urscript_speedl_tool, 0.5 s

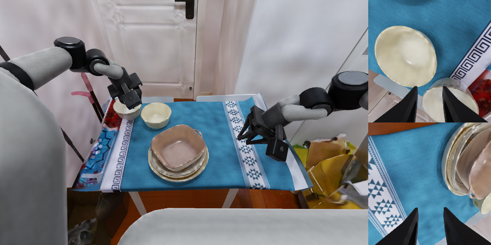R 176 412 330, -49 87 8, -86 -50 12, 29. L -169 416 494, 22 97 12, -86 25 -44, 28. Base. Camera 547, 0 72 69, 100 0 0

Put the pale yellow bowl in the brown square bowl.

speedl(in_tool([0.000, 0.000, 0.000, 0.00, 0.00, 0.00]), a=5) # right
rq_move(169) # right
speedl(in_tool([-0.008, -0.008, 0.004, 0.00, 0.01, 0.01]), a=5) # left
rq_move(173) # left
set_base([0.000, 0.000, 0.000])
